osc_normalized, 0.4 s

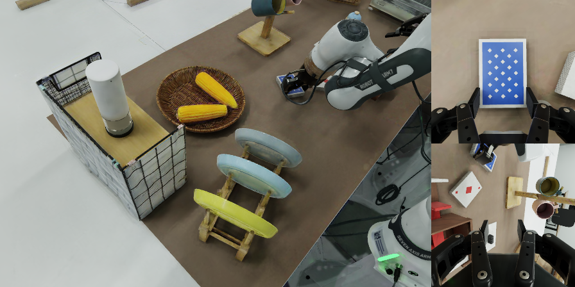R 357 51 225, 82 4 -58, 58 3 82, 46. L 520 207 16, 30 -18 -94, -50 -86 1, 66. Camera 246 960 732, 35 -45 -82, -72 -69 7

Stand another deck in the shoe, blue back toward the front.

[0.000, 0.000, 0.000, 0.000, 0.000, 0.000, -0.03, -0.019, -0.029, 0.244, -0.049, 0.076, -0.128, 0.42]
